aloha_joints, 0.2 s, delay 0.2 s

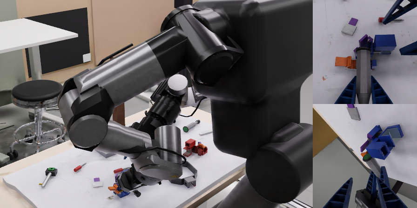R joints -36 -23 50 -79 -88 47 -32, 283 142 102, -8 84 -53, -59 -47 -66, 38. L joints -39 59 -110 -126 146 -75 154, 243 193 48, 70 -11 -71, -16 -99 0, 20. Camera -554 884 768, 65 -65 -40, -71 -70 0
[-0.682, 1.030, -1.927, -2.201, 2.544, -1.307, 2.690, 0.20, -0.626, -0.403, 0.875, -1.384, -1.531, 0.821, -0.551, 0.38]

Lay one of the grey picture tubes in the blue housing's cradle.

[-0.675, 1.014, -1.926, -2.181, 2.543, -1.311, 2.680, 0.00, -0.626, -0.403, 0.875, -1.384, -1.531, 0.821, -0.550, 0.38]
